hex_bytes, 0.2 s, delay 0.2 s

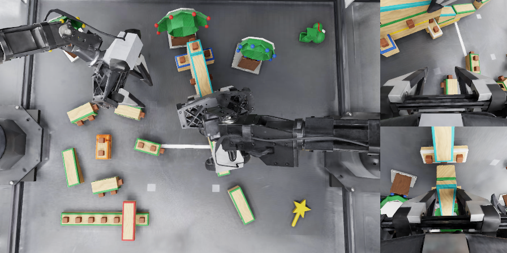R 45 604 123, -10 89 45, -97 1 -24, 31. L -100 612 133, 58 74 -34, -26 -23 -94, 51. Camera 712, 1 100 9, 100 -1 0

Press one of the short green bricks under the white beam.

8298058307FF7FA808FFF82383685A7B7832797156
